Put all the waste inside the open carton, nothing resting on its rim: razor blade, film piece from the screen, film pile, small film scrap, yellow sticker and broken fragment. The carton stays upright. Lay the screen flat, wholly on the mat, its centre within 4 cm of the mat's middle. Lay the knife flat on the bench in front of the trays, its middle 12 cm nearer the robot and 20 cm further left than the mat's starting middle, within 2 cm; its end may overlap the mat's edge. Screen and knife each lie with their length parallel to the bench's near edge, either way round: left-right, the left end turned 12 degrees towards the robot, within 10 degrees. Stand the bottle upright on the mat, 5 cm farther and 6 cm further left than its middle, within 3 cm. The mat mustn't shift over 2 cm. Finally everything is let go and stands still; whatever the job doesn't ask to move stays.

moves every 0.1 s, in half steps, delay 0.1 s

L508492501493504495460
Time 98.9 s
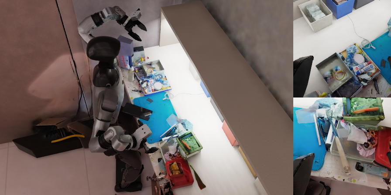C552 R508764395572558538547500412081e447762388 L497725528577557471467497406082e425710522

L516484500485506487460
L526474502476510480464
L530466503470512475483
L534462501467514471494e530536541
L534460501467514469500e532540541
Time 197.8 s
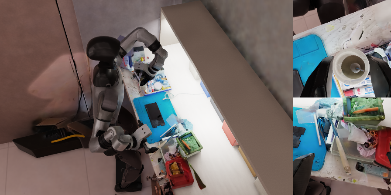C552 R508764395572558538547500412081e447762388 L493779494451587504506498600037e494713513

L539496466500452496490
L539496468500450498490e498514516
L541496468500452496490e496520522
L545494464496450496490
L547492461498454496490
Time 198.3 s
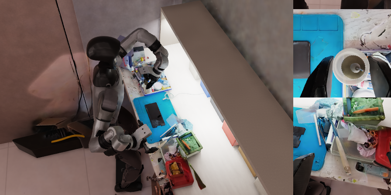C552 R508764395572558538547500412081e447762388 L499780488452587488471497596037e495715515

L547494463496452498490
L545496466496452500490e499520514
L545498468496452502490e500524516
L551492465494452499490
L553488461492454497490
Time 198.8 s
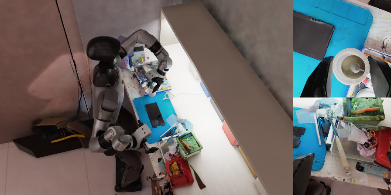C552 R508764395572558538547500412081e447762388 L506781482456586472440495580037e495719517

L551492463492452499490
L551494463492452501490
L551492465492452499490
L551492465490452499490
L551494465490452499490e500512504
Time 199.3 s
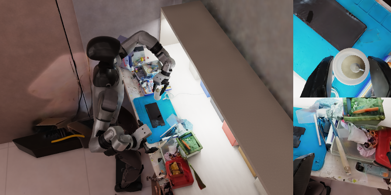C552 R508764395572558538547500412081e447762388 L515782476467584457417495555037e496720516

L549496465490454499490e502514504
L547492469491460495490
L542488474491468493490
L530494477493476495490
L526496481494482497490
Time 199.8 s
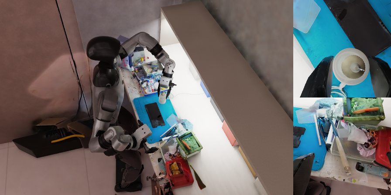C552 R508764395572558538547500412081e447762388 L522783471480582447404495529037e497722516

L523498484494484497490
L525496484493484495490
L525494486493486495490
L519494486495492494490
L515494491495496494490
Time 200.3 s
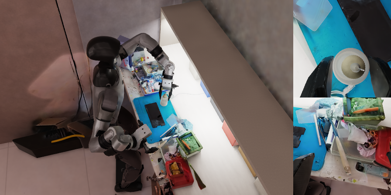C552 R508764395572558538547500412081e447762388 L524786469485581444402495519037e497723515

L515490493495498492490
L513488493495498494490
L515486493495500492490
L513486493495500494490
L513486493495500494490
L513486493495500494490
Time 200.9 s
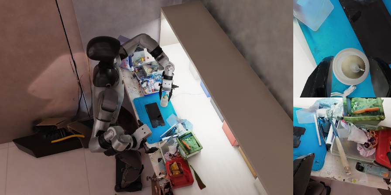C552 R508764395572558538547500412081e447762388 L524786469486581443402495517037e498724515

L512488495497500494490
L508492497
L504496500
L504496500
hold
hold
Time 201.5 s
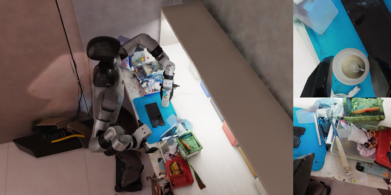C552 R508764395572558538547500412081e447762388 L526785468488580442402498517037e498724515

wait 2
L500506500
L500510500
L498514500
L496518500
L496520500
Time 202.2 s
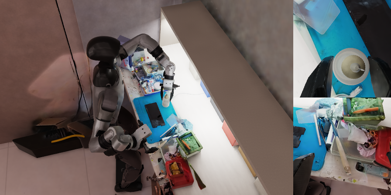C552 R508764395572558538547500412081e447762388 L526786468489580442402498517037e498724515

L498520500
L498520502
L496520502
L500500500500500500490
hold
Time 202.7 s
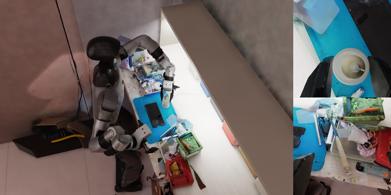C552 R508764395572558538547500412081e447762388 L526787467488580441402499518037e498726515

hold
L494502501
L496502500
L496502500500502502518
L498502500500500500518
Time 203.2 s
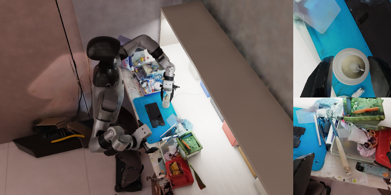C552 R508764395572558538547500412081e447762388 L526787468489580441402499518041e498725515

L500502500500500500513
L498502500
hold
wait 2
L500474504
L501446506
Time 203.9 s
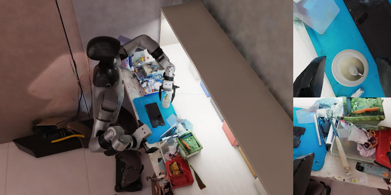C552 R508764395572558538547500412081e447762388 L526787468489580441402499518053e498724514

L500412500504504500500
L495392486504506500500
L490412459511514493500
L486444439517520490500e506466461
L487476447515518493500e511486465
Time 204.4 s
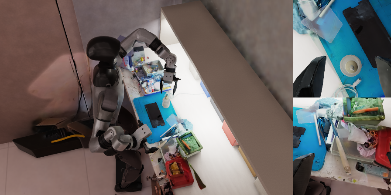C552 R508764395572558538547500412081e447762388 L526769464489584447403503524053e495714513

L493488444515518487500
L494498436518520482500
L495500446515516485500
L501506452514514481500
L501514444516518476500
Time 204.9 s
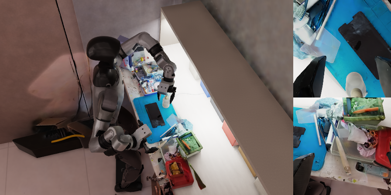C552 R508764395572558538547500412081e447762388 L523768452489591460408506540053e498711501

L495528430519526472500
L502536434519524470500
L506524459512514479500e508518457
L509530465510514479500e507524463
L511536469508512477500
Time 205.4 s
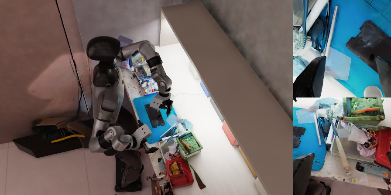C552 R508764395572558538547500412081e447762388 L520775439498596474419514557053e500713486

L505540465510516479500
L508534475506510481500
L510532481506508481500
L509530485506506483500
L509526489505506487500
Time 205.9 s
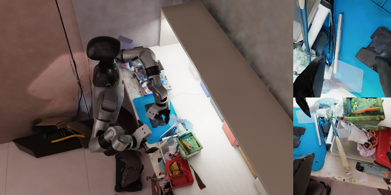C552 R508764395572558538547500412081e447762388 L519784431509597479429521567053e500718478

L511520493503504490500
L512518495503502490500
L509516493503502492500
L508512497503500494500
L510510499503500494500
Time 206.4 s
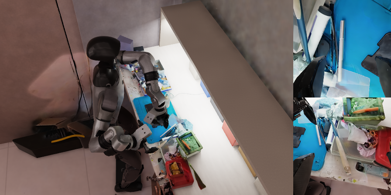C552 R508764395572558538547500412081e447762388 L520787429513597481432523570053e500720475

L508512497503502492500
L510510497501502494500
L510506501
L510502503
L509502505
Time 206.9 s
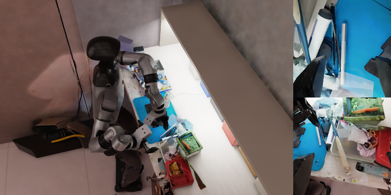C552 R508764395572558538547500412081e447762388 L520789428515597481434524572053e499721473

L509502505
L509502505
L506500503
L504500502
hold
hold
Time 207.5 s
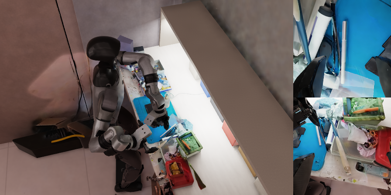C552 R508764395572558538547500412081e447762388 L521789429516597482434524571053e499722473

hold
hold
L502506498500500500465
L506510495500500500465
L505510493500500498477
L505510493502502500495
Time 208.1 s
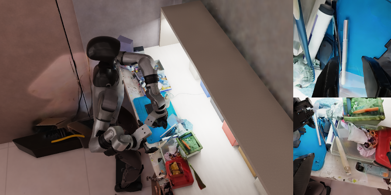C552 R508764395572558538547500412081e447762388 L521790428516597482434524571021e499723473

L505512493
L505512493
L505512493
L503512494
L504510496
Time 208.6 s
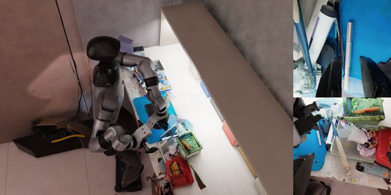C552 R508764395572558538547500412081e447762388 L523793427516597482434524571019e499726471

L504510496
L502514496
L502516496
L502516496
L502514496
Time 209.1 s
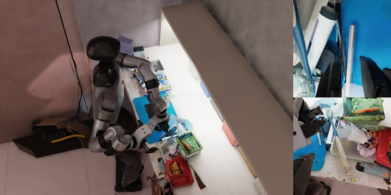C552 R508764395572558538547500412081e447762388 L523796426516597482434524571019e499729470

L502514496
L500514498
L500514500
L500512500
L500500500
